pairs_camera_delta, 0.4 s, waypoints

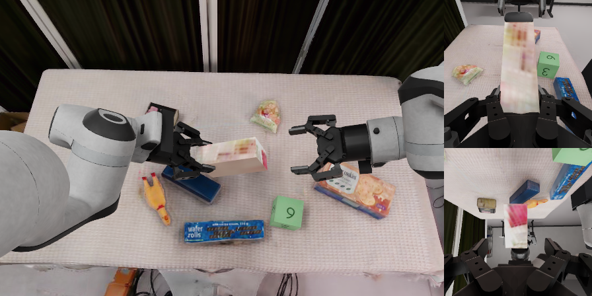R 160 5 688, -92 12 38, -4 92 -39, 85. L -34 21 729, 81 20 54, 3 92 -39, 46. Camera 852, 2 -38 -93

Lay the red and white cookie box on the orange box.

R: position x=+0 y=+0 z=+0 grip=+1 | L: position x=+15 y=-6 z=-3 rotation rx=+0.9 ry=+4.2 rz=+1.7 grip=+1
